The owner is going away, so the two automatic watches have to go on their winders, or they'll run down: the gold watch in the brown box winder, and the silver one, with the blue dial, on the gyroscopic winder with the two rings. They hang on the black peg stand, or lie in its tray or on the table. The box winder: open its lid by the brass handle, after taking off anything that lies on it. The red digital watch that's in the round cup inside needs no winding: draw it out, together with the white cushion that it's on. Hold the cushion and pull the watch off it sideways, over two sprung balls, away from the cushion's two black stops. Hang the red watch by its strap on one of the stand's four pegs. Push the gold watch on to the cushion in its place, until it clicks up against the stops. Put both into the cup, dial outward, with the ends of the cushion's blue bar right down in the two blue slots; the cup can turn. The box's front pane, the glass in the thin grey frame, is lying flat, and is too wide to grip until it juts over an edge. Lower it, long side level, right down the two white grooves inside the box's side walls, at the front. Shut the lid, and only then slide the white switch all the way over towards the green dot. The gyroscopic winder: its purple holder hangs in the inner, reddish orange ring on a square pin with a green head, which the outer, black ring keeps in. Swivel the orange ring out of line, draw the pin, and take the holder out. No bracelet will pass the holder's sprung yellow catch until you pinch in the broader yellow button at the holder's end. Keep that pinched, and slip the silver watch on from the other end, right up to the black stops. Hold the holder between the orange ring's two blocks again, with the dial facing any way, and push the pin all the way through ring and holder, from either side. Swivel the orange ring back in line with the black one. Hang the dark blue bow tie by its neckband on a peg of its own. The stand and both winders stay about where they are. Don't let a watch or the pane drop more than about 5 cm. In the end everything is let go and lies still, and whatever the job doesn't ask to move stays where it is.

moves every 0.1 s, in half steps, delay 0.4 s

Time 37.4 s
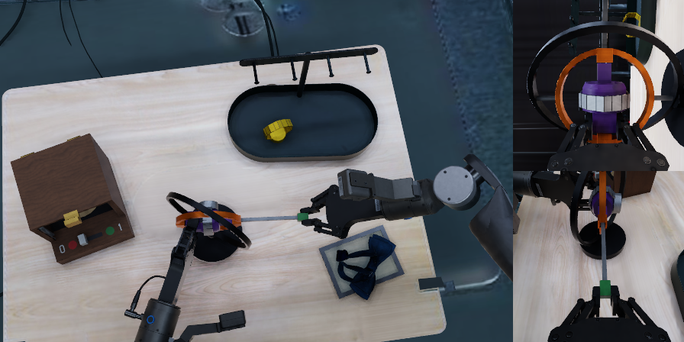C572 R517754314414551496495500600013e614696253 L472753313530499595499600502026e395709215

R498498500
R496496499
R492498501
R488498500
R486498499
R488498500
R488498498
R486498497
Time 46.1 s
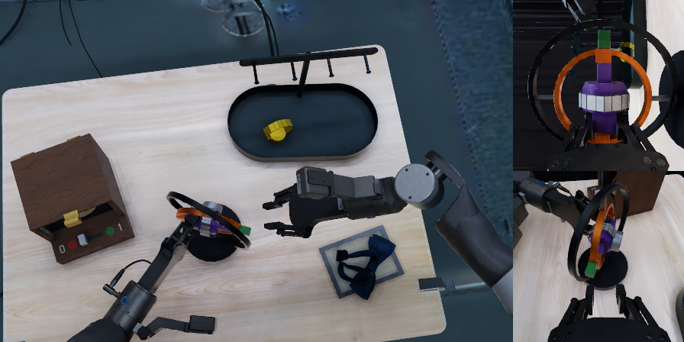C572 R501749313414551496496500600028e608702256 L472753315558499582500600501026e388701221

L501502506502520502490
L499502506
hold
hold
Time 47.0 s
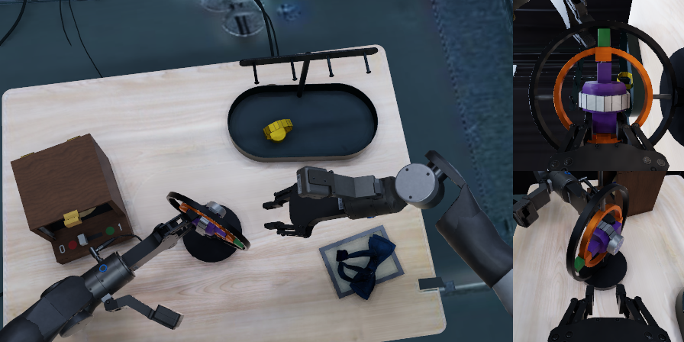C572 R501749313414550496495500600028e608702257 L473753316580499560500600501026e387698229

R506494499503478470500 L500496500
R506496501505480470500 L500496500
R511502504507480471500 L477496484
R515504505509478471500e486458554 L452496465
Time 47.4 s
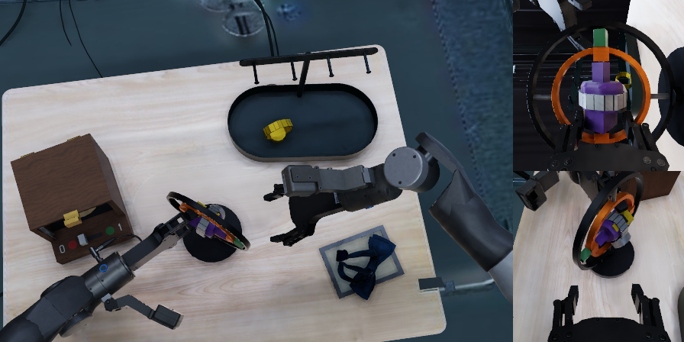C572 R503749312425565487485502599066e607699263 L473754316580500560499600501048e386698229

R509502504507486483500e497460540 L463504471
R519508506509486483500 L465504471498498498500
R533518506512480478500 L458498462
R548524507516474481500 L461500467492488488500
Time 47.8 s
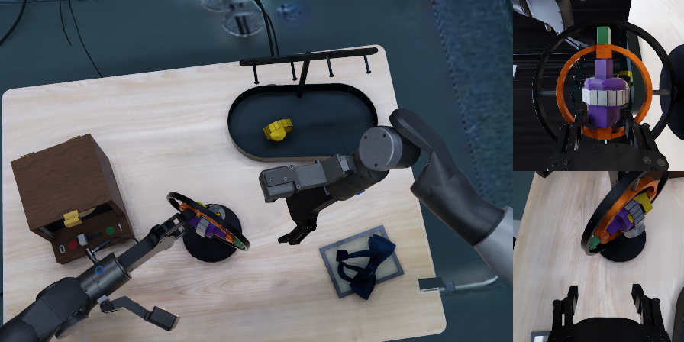C572 R505749312443580480470503595067e603695273 L470753314580500560499600502048e385697228

R560530507517472483500e518454511 L479494482487478479500
R571532503515474486500e528450503 L494492487490480478500
R571528503512476490500 L494492491491482480500
R569528500507480493500 L495492495493484482500
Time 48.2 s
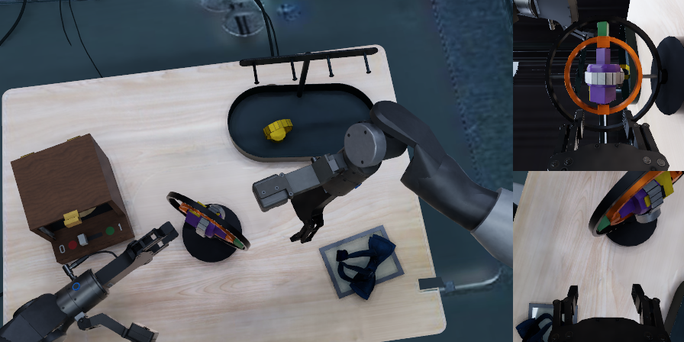C572 R510751312457588479458501591067e603689279 L461753309578498562502600501048e382693224

R568526496505480495500 L497490493493484481500
R572526495503480494500 L495490495493484481500
R572528493503480494500e523470488 L495492495493484481500
R572526493501480496500e522468490 L494492497493484481500
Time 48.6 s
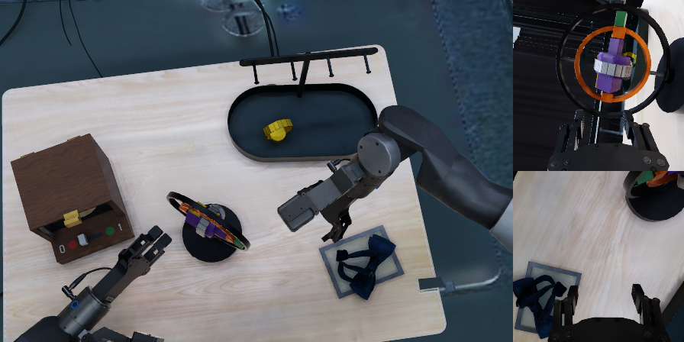C572 R522756313467593481443496582067e607682279 L458752307569494572514599495048e382693220

R574522493499478496500 L495492495491484480500
R574522493499478496500 L495492495491484480500
R575520491499480496500 L495492495493484481500
R575520489496480497500 L494492497493484481500e511514475
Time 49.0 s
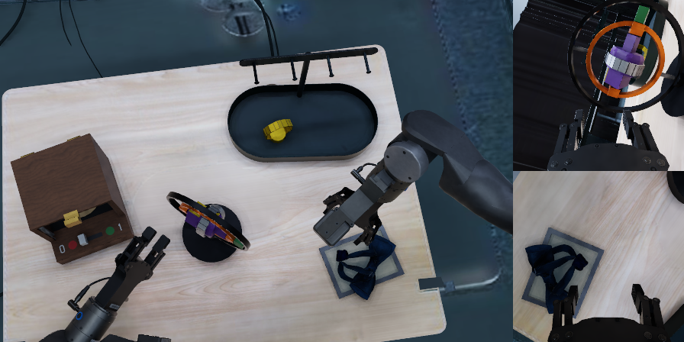C572 R537762311473594479429496570067e612678275 L457750306558488581530595493048e383695217

R575520487494478497500e509480496 L492492497493484481500e511514474
R546514492497488495500e504480503 L489492496492480476500
R516504501 L486490497491478472500
L486490497489478470500
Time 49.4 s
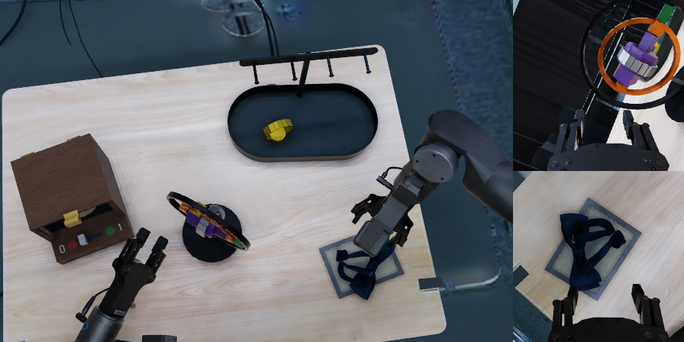C572 R551766309479594474418497557067e615675272 L455749306546486588543590492048e385696215

L484488497489478470500
L485488495489478470500
Re498482512 L485490495491478470500e521516463
Re498478512 L482490497491478470500e524518460
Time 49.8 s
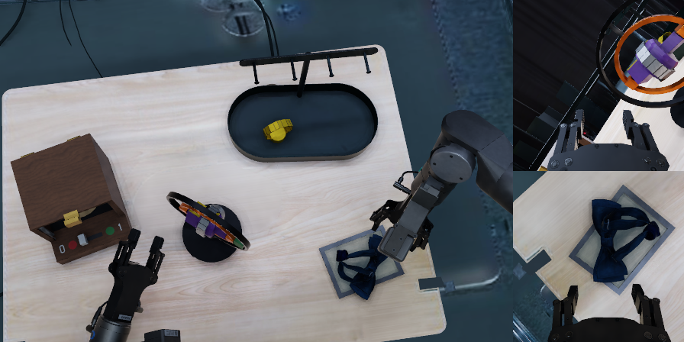C572 R559768307483594471414500551067e616672272 L452747306530485594559580494048e387699211

L478494496490476468500
L476492496490478468500
L478490498490478468500
L474490497491478470500e517506464
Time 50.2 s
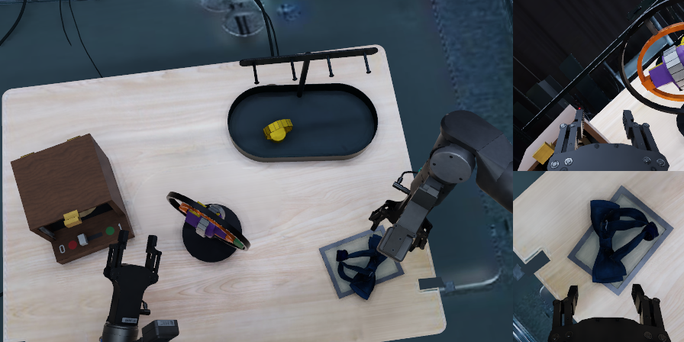C572 R559768308483594471414500551067e616671273 L448745305512488598575566499048e389701206

Re496484509 L474490495491480470500e520506459
Re496482509 L469494494490478468500
R504500503 L469490494490478468500
L467490494490480468500
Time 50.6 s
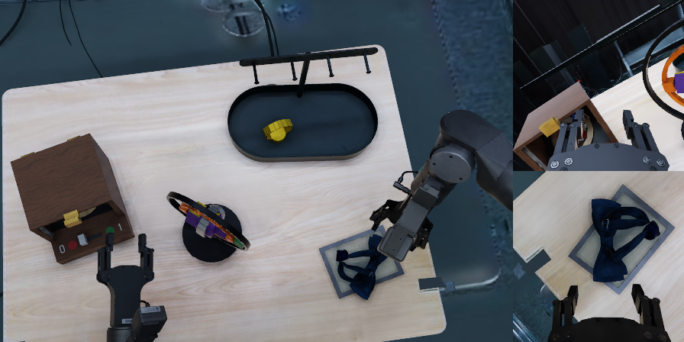C572 R559768308483594471414500551067e616669273 L443745305496494600586550506048e392703202

L465490494492480468500e511492463
L463490493491482472500e514492458
L463494491491482474500
Re497484508 L471492493493486481500
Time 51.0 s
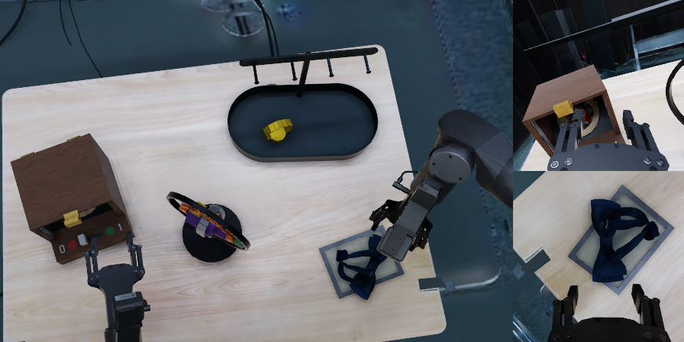C572 R559768308483594471414500551067e615667275 L437744304479506598594528519048e394703196

Re496482509 L479492494497490485500
L481494494498494489500e506492477
L483496495497494491500e511494475
L485498493496494491500
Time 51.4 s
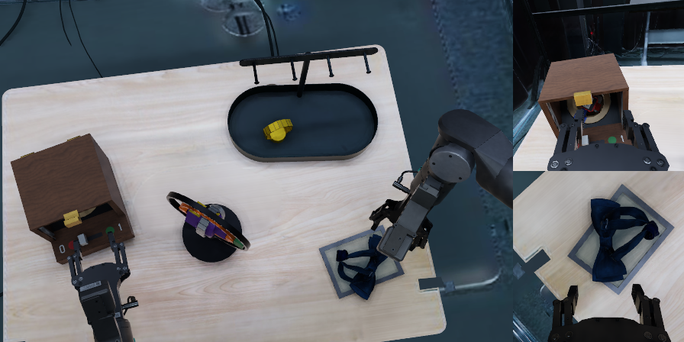C572 R559768308483594471414500551067e615667275 L430743303469518594595511529048e396702190

L487496496497494491500
L486496497497496493500
Re497486506 L486498497497496493500e509498483
Re497484508 L490496498499496496500e514500480
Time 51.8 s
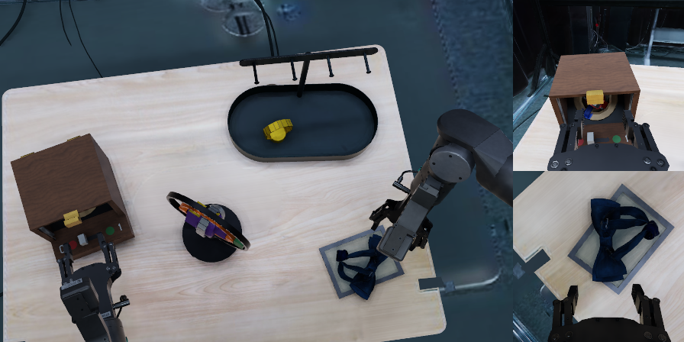C572 R559768308483594471414500551067e615665276 L426742302467522592594505533048e396700187

L494500497
hold
hold
hold
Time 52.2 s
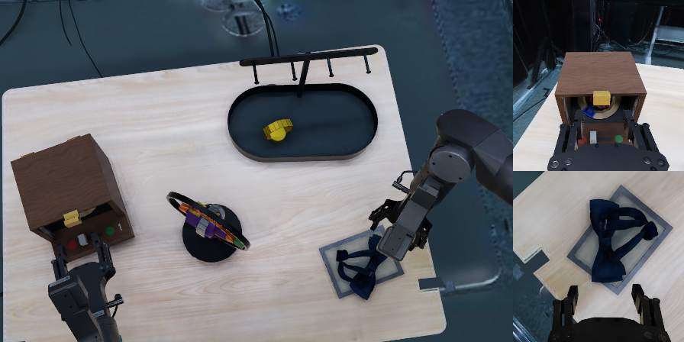C572 R559768308483594471414500551067e615664277 L424742302465525590593501536048e396699186

R498504500
R496508499
R496512499
R498510498
R498510498
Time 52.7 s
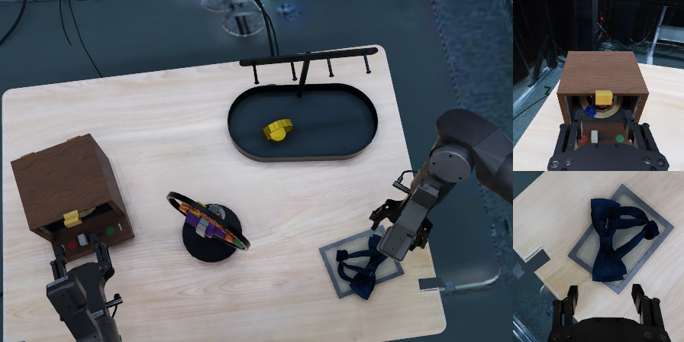C572 R559768308483594471414500551067e614663277 L424742302465526590593500537048e397700185

R498512498500502500500
R496514497
R498510498
R499508496e495494507
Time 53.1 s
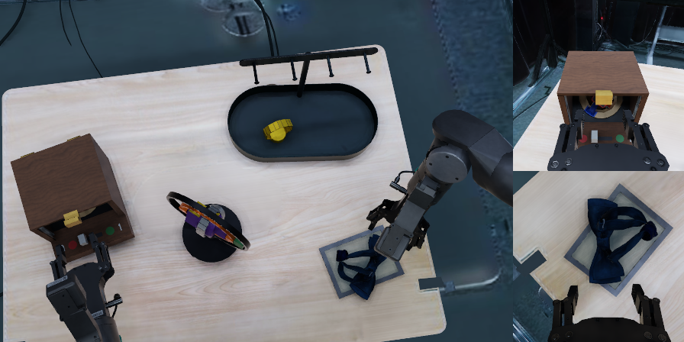C572 R558769308483594471414500551067e613664278 L424742301465526590593500537048e397699184

R499512496e495494507
R498512498
R500508500
R501508496
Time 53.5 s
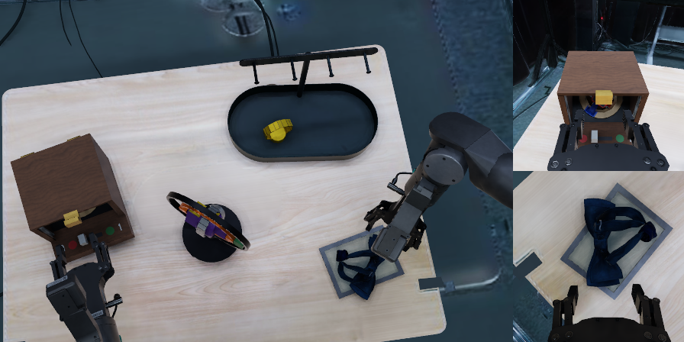C572 R557771308482594471414499552067e613664279 L424742301465526590593500537048e397699184

R501512494
R499514494
R501510496
R501510496
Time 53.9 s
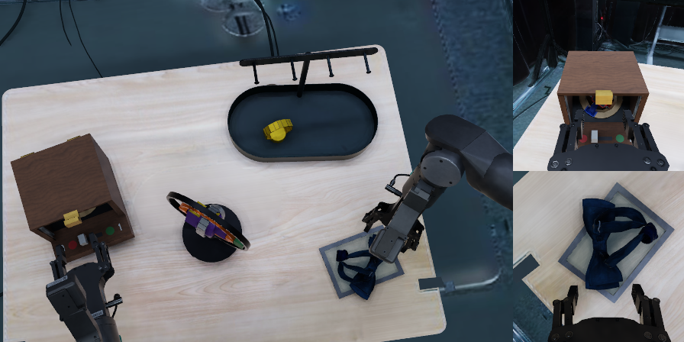C572 R557773308482594471414499552067e612664280 L424742301465526590593500537048e397699184

R501512494
R499514494
R501510496
R501510496
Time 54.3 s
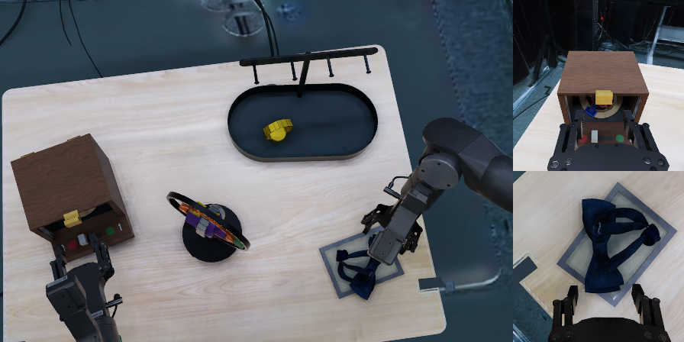C572 R556774307482594471414499552067e611665280 L424742301464526590593500537048e397699184

R501512496
R501512494
R501512496
R501512496
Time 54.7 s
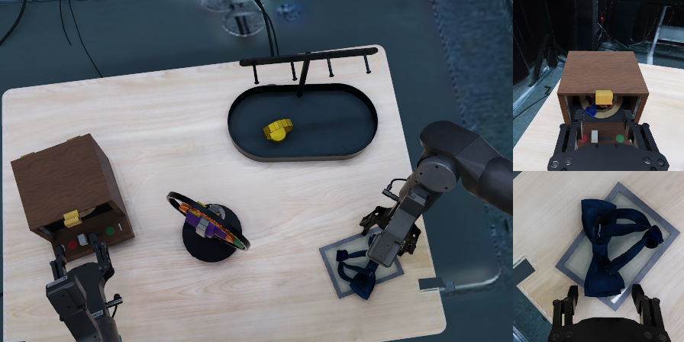C572 R556776307482594471414499552067e611665281 L424742301464526590593500537048e397699184

R502512498
R500500500
hold
hold
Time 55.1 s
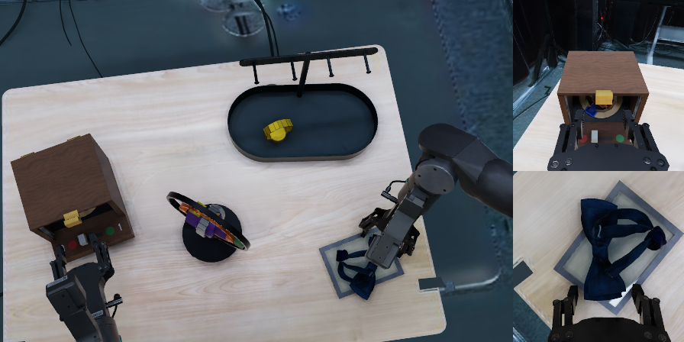C572 R556778307482594471414499552067e611666281 L424742301464526590593500537048e397699184

R502498498
R502496498
R502496498
hold
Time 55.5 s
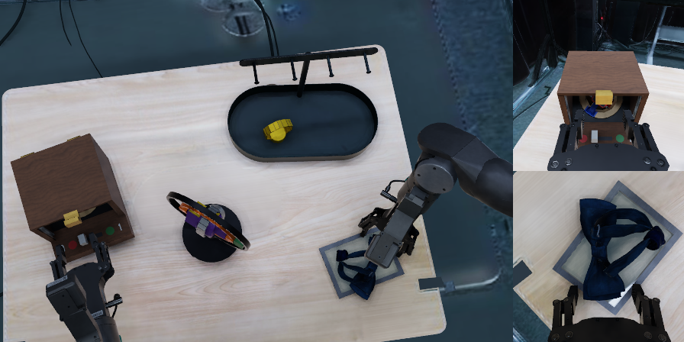C572 R556778307482594471414499552067e610666281 L424742301464526590593500537048e397699184

hold
hold
hold
hold
